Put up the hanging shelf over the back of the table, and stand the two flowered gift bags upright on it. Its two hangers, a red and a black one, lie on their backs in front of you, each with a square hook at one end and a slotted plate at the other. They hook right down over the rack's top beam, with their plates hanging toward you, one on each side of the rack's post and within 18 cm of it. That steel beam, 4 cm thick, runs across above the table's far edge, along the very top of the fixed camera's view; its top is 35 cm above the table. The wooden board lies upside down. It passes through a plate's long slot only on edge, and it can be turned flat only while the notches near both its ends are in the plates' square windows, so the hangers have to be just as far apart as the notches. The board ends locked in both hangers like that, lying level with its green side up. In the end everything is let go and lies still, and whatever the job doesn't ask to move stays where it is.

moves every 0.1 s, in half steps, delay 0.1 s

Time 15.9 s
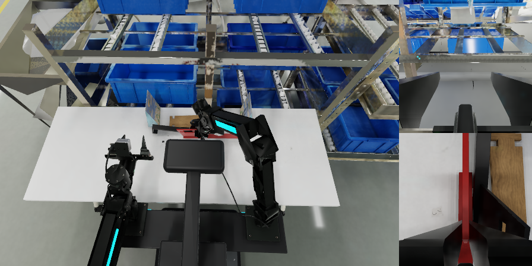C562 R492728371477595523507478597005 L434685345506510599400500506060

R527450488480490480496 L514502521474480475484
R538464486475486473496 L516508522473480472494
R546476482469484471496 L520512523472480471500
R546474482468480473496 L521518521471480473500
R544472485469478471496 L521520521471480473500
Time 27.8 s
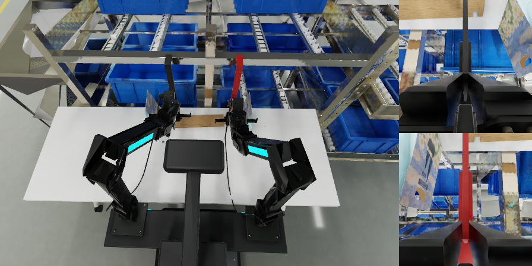C562 R532704384504546589400500505005 L465707387503567574400500504005

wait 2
R501502528500498500496 L501500528
R503504555 L503502555500500503496
R504502568 L504502571
R502502567 L502502570
R500502540 L503504540
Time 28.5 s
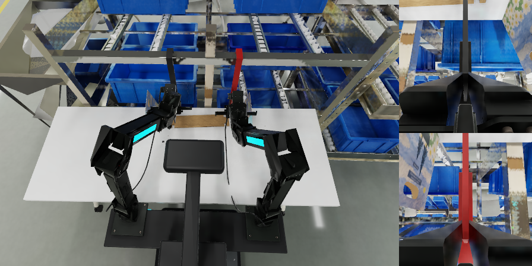C562 R533705395504545589400500504005 L466707397503566575400500504005

R500504523 L501504521
R500506520 L503504520
R499514517 L501512518
R500522510 L500522510
R498526506503500500496 L501528506
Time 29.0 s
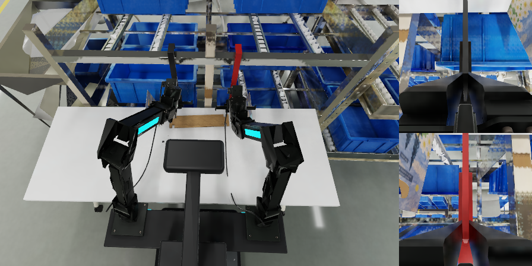C562 R533706401504546589400500504005 L466708404503566575400499505005

R499530502 L502528504501500498496
R500522500 L498524499
R502514501 L498522499
R500510503 L500514503503500500496
R499514502504500501496 L499518502
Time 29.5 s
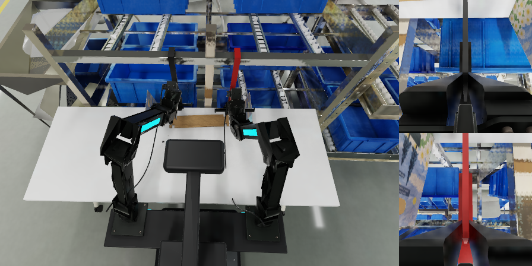C562 R533711402504545589400500504005 L466713404503566575400500504005

R500512500 L500514500
R501508506504500501496 L498510506504498501496
R500504510509500502496 L500508510507498500497
R500506513512500501496 L499510512510498500496
R500504510508500499496 L498508509507498500496
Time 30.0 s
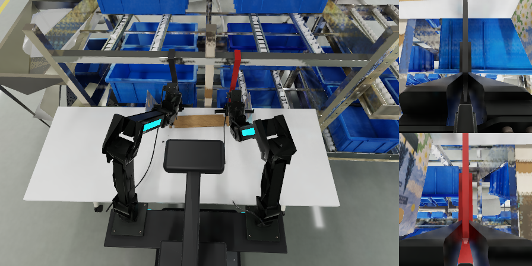C562 R533714403504542591400500504005 L466716406503563577400500504005

L498504506
hold
hold
hold
hold
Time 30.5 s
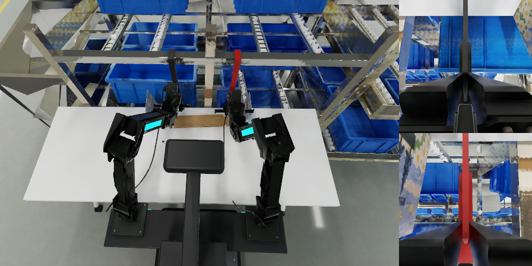C562 R533714404504540592400500504005 L466716407504561579400500504005

hold
hold
R501500498500500500521 L498502499500500500522
R501500498500500500521 L500502497500500500522
R500504497499500502515 L500504497499500502514
R500508497 L501506496
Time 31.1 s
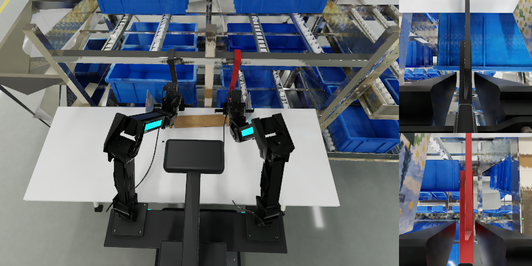C562 R533714404504538592400500504024 L466716407503560580400500503024

R500506497 L501506496
R500506497 L501506496
R498504499
R499494479 L500490480
R498486463 L500478467
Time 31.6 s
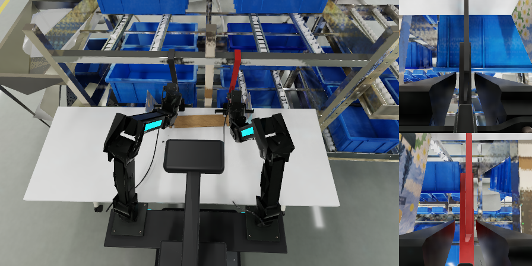C562 R534714403504539592400500504025 L466716406502561579400499503025

R498480463 L501470466
R499486479 L499480482
R499490482 L498488483
R500490480 L496488482
R499486482 L498482483
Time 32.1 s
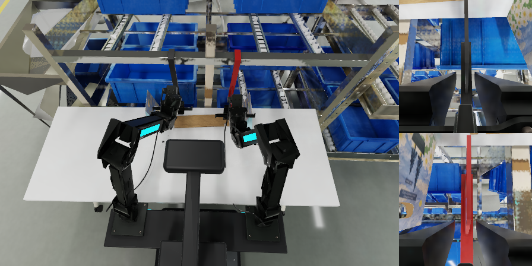C562 R533712396504540592400500504025 L466712400503562579400498505025

R499490484 L498484486
R499492484 L498488486
R499492484 L498488486
R500490487 L497488488
R501492488 L497488490
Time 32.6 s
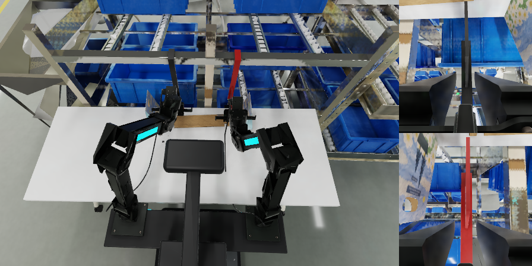C562 R533710393504539592400500504025 L466709397503561579400498505025

R500494493 L498492493
R500496497 L498494496
L498496499
L498496499
L498496499
L498496499
hold
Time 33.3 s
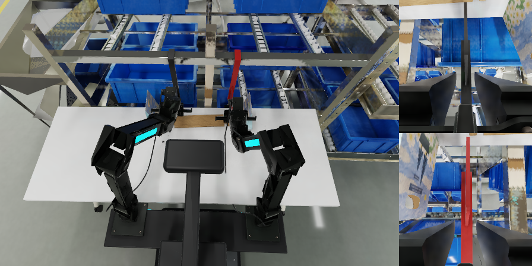C562 R533709391504539592400500504025 L466708396503561579400498505025

hold
hold
hold
R485498496493486492540 L494496491495516504505
R469496491488474486540 L486494482491530508505
R456496489483464482540 L484492475489538512500
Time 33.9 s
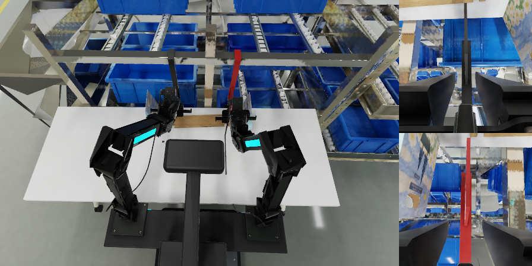C562 R532708391502541591400502501049 L465707394506562578400498509028

R451500488482462481525 L485496473489542514500
R454506488482462481512 L489496472489544514500
R454508488482460481500 L487496470489544514500
R456516489483460482500 L487496470488544513500
R457520490483460482500 L489496469488544513500
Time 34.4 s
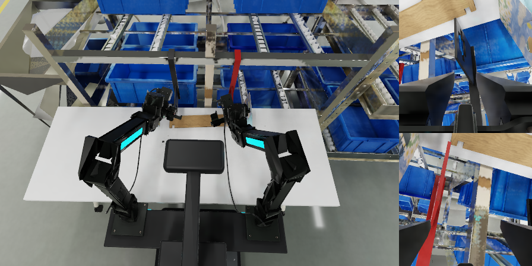C562 R522708389484554583405514472083 L459706388521570568408491538029

R462532491483462482500 L490492470489544512500
R463542492481462483500 L489490472489544512500
R463546492481460483500 L487490470489544512500
R464546495481460483500 L487490468490546510500
R466542495483462482500 L488490466490546510500
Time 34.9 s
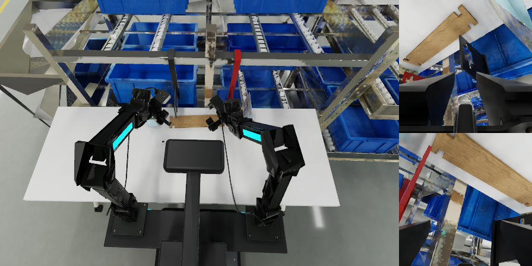C562 R514715388470568567420520444083 L455704382532579552425488565029

R468538493482462481500 L490490467490546510500
R469530494482462481500 L490494467487544510500
R472526497482462481500 L488496466487544510500
R481526498482462481500 L488496463487544510500
R486526499480462480500 L488494463486544509500
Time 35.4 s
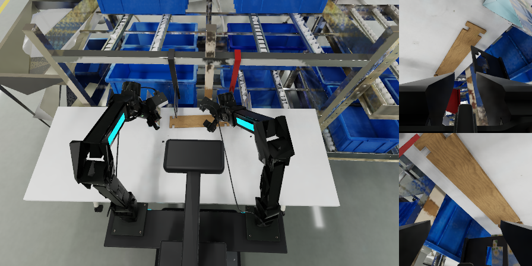C562 R508721389466580549441523422083 L450701376538586534451488586029

R493530502479462481500 L488494463486544509500
R499536504478462483500 L488494463487544508500
R506542505477460485500 L488492463485544506500
R514544508477460485500 L488492463485544506500
R515542507477464487500 L488492463487540508500
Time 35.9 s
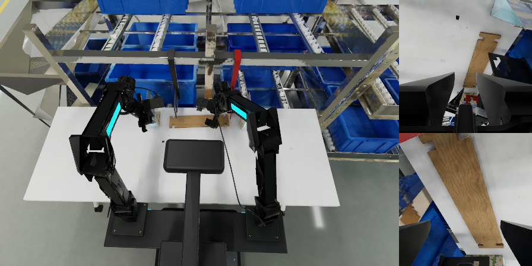C562 R508727394469591528469518407083 L446699370536592513482493598029

R513538502479468491500 L487494468488534506500
R510532497482474494500 L491496473489528504500
R503522492487482498500 L495498481492518501500
R503520492488486499500 L500500487494508498500
R504520495488486499500 L503500492
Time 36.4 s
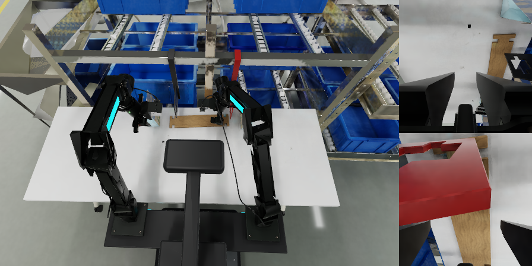C562 R512733397473595513488510401083 L443698365532595501503498600029

R505522496487486498500 L502500494
R506520495487486498500 L503500492
R508520493487488498500 L503500492
R508520493487488498500 L504498495
R506518492490490500500 L504498498
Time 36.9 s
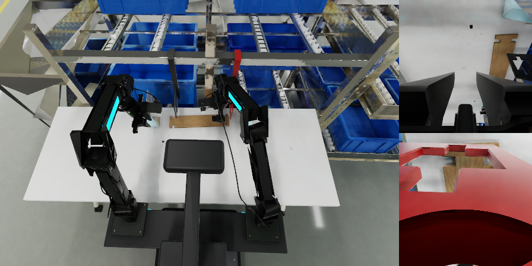C562 R513736399475597506498505400083 L443698365533595499504500600029

R504514488492494501500 L504498498
R501510488494498501500
R498508489
R499508492
R499506494
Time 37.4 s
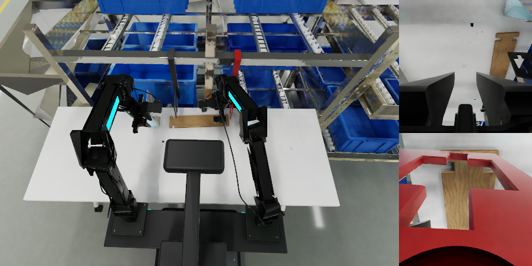C562 R514737398477597503501503400083 L443698364534594499504500600029

R498506493
R496506492
R496504495
R500502497
hold
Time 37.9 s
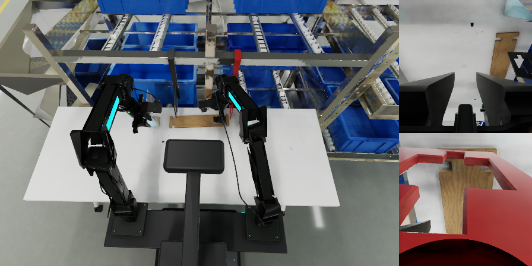C562 R514737398476597501501502400083 L443698364534594498504500600029

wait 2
R494518501
R492530501
R493534502
R492528501
R492522504
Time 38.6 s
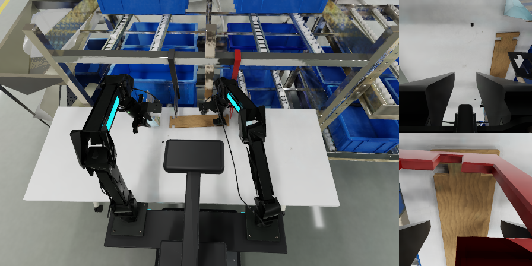C562 R513742397476597501501501400083 L443698364534594498504500600029

R492518504
R493516502
R494514501
R494514501
R494516501
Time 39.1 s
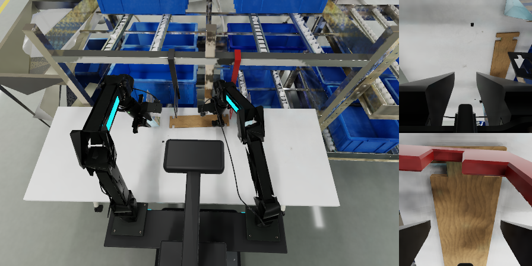C562 R512746398475597501502501400083 L443698364534594498504500600029

R496512502499502502460
R496506502499502502460
R497500500500500500460
R499500502500500500460
R499500502500500500460
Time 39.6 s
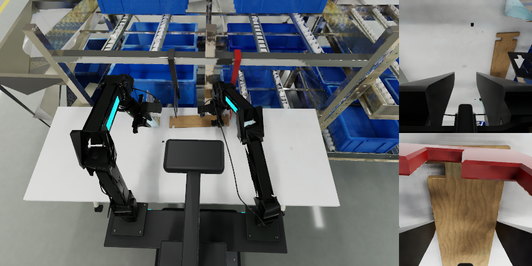C562 R511748398475597501501501400070 L443698364534594498504500600029

hold
hold
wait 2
R496488495 L525498517494494498500
R497478490502498501490 L551498532491488496500
R495470486 L565498540488484493500
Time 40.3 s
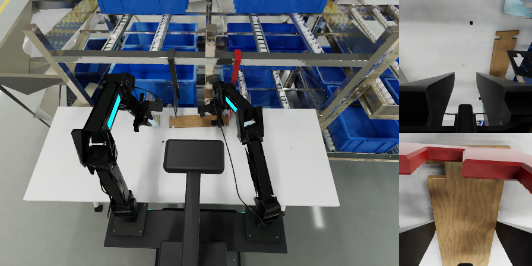C562 R511748397475597500501501400070 L446697366535594498504501600029

R489468474510492500490 L564500538486482492500
R483470462519486502490 L564500538484480491500
R478474463524484501490 L563502536484482491500
R479474484530488503490 L566508532483482492500
R486472502534494505490 L568516529483482492500
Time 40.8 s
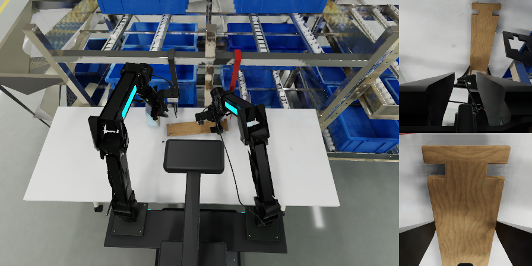C562 R508744387475597505509507401070 L462697376541591493492511599029

R490470510535496507490 L568520526483482492500
R490460513541498506490 L541514516491488496500
R489450514547498508490 L512506507496492499500
R488444516550498510490 L501502506
R491442518551500509490 L501502506
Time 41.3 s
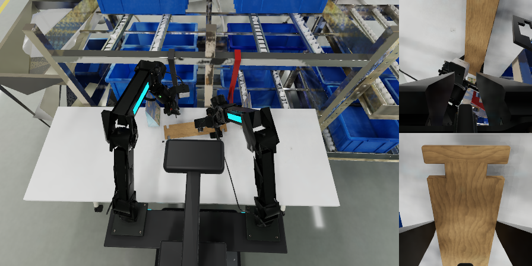C562 R506739384470591529512533406070 L472700379545589489484520597029

R492444517551500509490 L500502507
R491444516551500509490 L500502507
R492440517553500510490 L499502504
R494436518554500508490 L500504503
R493432520554502508490 L500504503
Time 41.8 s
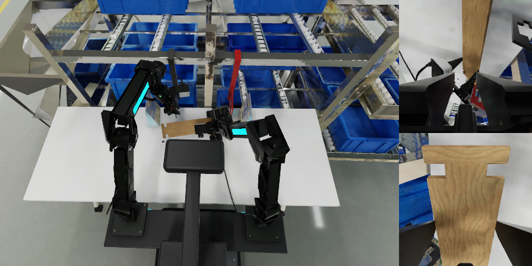C562 R505731383465575556511563423070 L472699379545589490484520597029

R494430518554502508490
R495430516554502508490
R496430515554502508490
R498430513553502510490
R499436512547502508490
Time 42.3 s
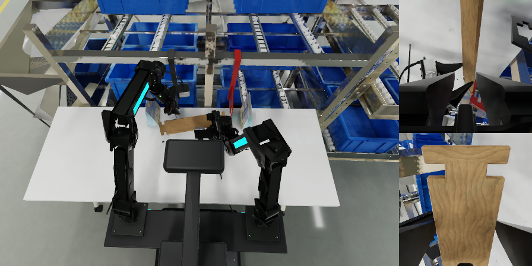C562 R504722383461550577508586449070 L472700380545589490483520597029

R502446511538504506490
R503452510532504507490
R504454508528504506490
R502456507528504506490
R502456507528504506490
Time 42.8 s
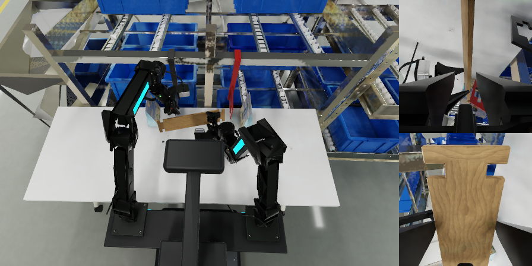C562 R503716383459531586506595469070 L472700380545589490483520597029

R504458505526504505490
R506464505519504505490
R506470505512504504490
R506476505509506504490
R506480505508506503490
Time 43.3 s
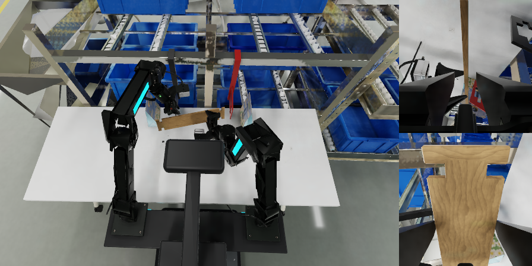C562 R502713383458522588505597478070 L472700380545589490483520597029

R506478505508504503490
R508478506508504503490
R506482505506504502490
R503486502
R502492501
